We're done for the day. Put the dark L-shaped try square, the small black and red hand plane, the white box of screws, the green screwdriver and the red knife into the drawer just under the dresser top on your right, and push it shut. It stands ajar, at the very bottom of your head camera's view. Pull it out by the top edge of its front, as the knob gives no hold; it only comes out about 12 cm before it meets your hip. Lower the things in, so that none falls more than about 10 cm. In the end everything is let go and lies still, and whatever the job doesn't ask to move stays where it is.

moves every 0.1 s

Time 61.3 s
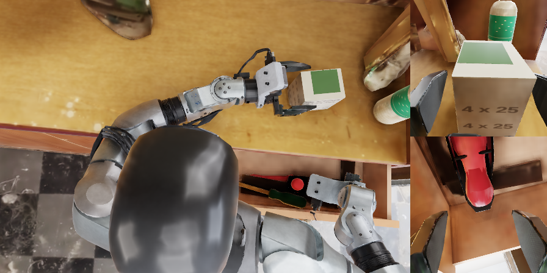C581 R583684244532594510529480594056e566617201 L553650298600501506506500400078e464645277

R516466499511508491500 L507517500
R516470492511508492485 L505516500
R516474482511508493485 L504516500
R515476475510509493493 L504516499
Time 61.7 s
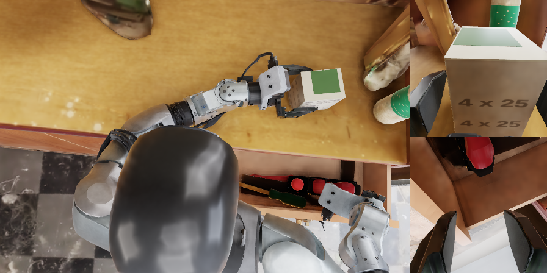C581 R587676239540590514538470588042e561612193 L555654298600501507507500400078e468646275

R512484474509507495500 L503513499
R509493470508506497500 L502509499
R507498465507506499500 L501508498
R506499477505504500500 L501506497
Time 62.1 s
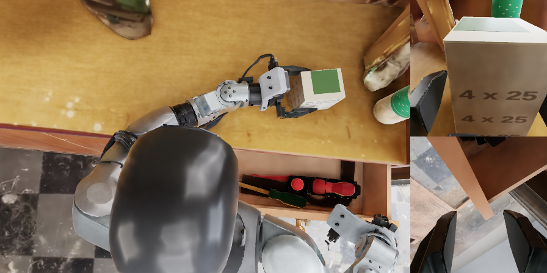C581 R590673227546587518544460580041e549608185 L555657299600501507507501400078e470646274

R503510480506504500500 L501505497500501500460
R502520478507505500500 L501504497500501500460
R499528470507507500500 L499504502500499501460
R498530478506504500500 L499504501500499502460
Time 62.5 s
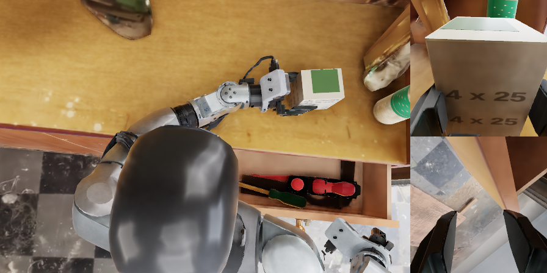C581 R591679220547585523549453573041e544610182 L556657297600500505505501400059e470647274

R497529486505503500500 L499504501500499502460
R497523491503502500500 L500504501500499502460
R498513491 L500498501
R499504493 L499493501
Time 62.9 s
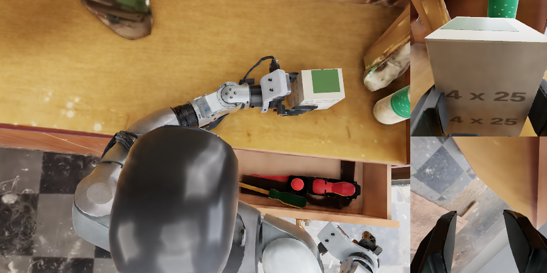C581 R589687217548584526551449569041e542616182 L556657297600501506506501400058e470646274

R501500495 L500492500
R501500496 L500489500
R501500496 L501486500
R501499496 L501484499
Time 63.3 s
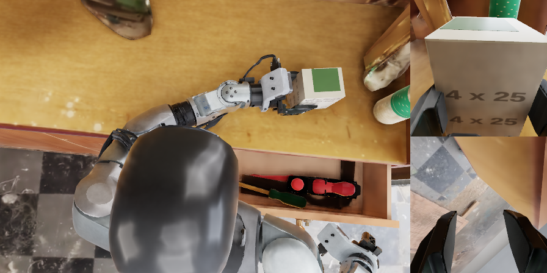C581 R589687217548584526551449569041e542616182 L555657298600505506506500400059e469646275

R501499497 L501482499500501497490
R501499498 L501481499501501496490
L502480499501501495490
L503478498501501495490
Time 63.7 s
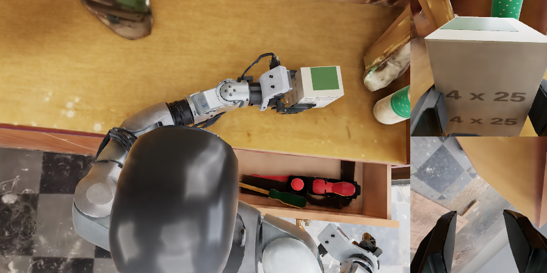C581 R590687217548584526551449569041e542615182 L555656298599507507507499400059e467645276

L503478498502501494490
L503478498502502494490
L504479497502502493490
L504479497502502494490
L504479497502502494490
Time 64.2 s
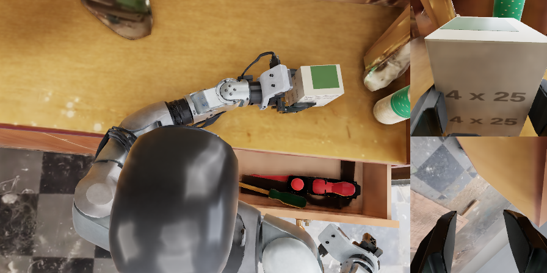C581 R590687216548584526551449569041e542615182 L555656299599508508508499400059e467645276

L504480497502502494490
L503484497501502494490
L502490498501501496490
L501494498
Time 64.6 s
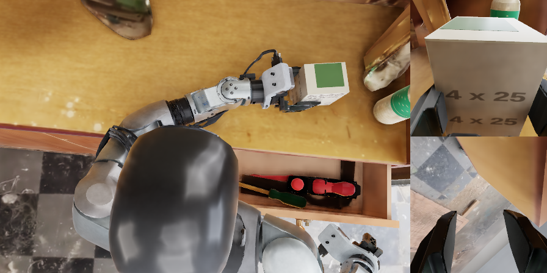C581 R590687216548584526551449569041e542615182 L555651298600503507507500400059e467644276

L500498499
L500499500
hold
hold
L500492492499503503490
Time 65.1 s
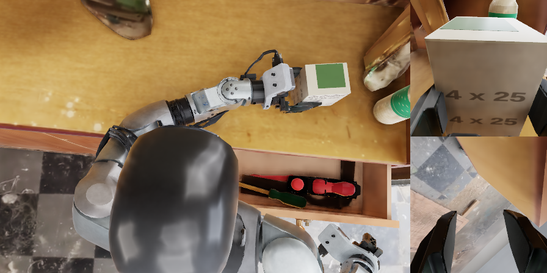C581 R590687216548584526551449569041e542615182 L556651298600502506506500400059e468644277

L500483483498505506490
L500482468497509509490
L500487457496512511490
L499495461497510511490
